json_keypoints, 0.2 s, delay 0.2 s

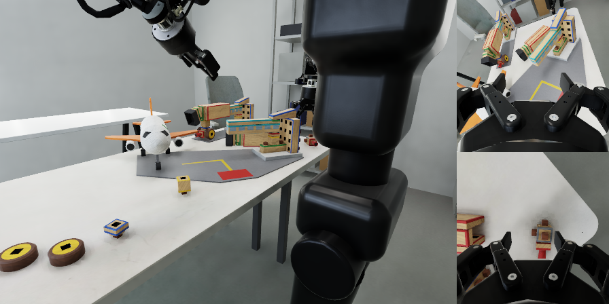R 314 -462 85, 8 -5 -100, -69 -72 -2, 69. L 347 117 303, 26 -81 -52, -92 -5 -39, 82. Camera -131 587 296, 62 -73 -29, -77 -64 0
{"right": {"points": [304.1, -456.1, 204.3, 344.8, -430.2, 85.7, 282.9, -494.3, 84.0]}, "left": {"points": [315.5, 215.0, 365.1, 299.9, 114.6, 283.3, 394.1, 119.8, 322.9]}}

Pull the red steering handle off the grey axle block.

{"right": {"points": [297.7, -463.7, 188.7, 332.4, -435.3, 68.9, 268.7, -496.9, 68.6]}, "left": {"points": [315.6, 214.8, 365.4, 299.3, 114.4, 283.2, 395.1, 119.8, 323.5]}}
